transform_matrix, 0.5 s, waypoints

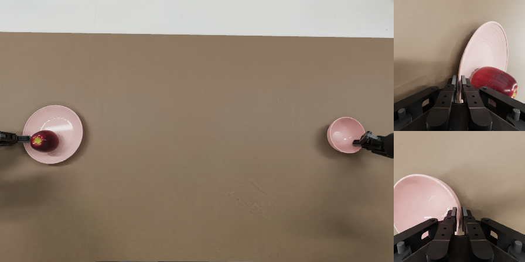R 535 -549 45, 15 26 -95, -47 -83 -30, 7. L 542 567 28, 14 -70 -70, 14 -68 72, 6. Camera 431 1 869, 17 -1 -99, 1 -100 1
right matrix: 0.871 -0.468 0.149 0.535 -0.491 -0.831 0.261 -0.549 0.002 -0.300 -0.954 0.045; gripper: 0.007
left matrix: 0.981 0.135 0.140 0.542 0.194 -0.682 -0.705 0.567 0.000 0.719 -0.696 0.028; gripper: 0.006

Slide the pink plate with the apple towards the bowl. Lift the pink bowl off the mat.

right matrix: 0.873 -0.467 0.141 0.535 -0.487 -0.834 0.258 -0.549 -0.003 -0.294 -0.956 0.067; gripper: 0.000
left matrix: 0.981 0.136 0.137 0.542 0.193 -0.680 -0.707 0.567 -0.003 0.720 -0.694 0.050; gripper: 0.000
